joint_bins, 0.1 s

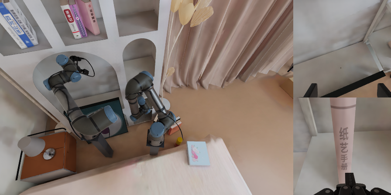R joints -39 -135 -140 55 67 19, 517 -55 803, 77 28 -57, 35 -94 0, 0. L joints -46 -54 -111 -84 73 40, 373 375 1215, 46 1 -89, 2 -100 0, 88. Camera -476 -264 2142, 57 5 -82, 9 -100 0

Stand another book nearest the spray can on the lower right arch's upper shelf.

127 111 129 132 119 139 0 128 128 128 128 128 128 255
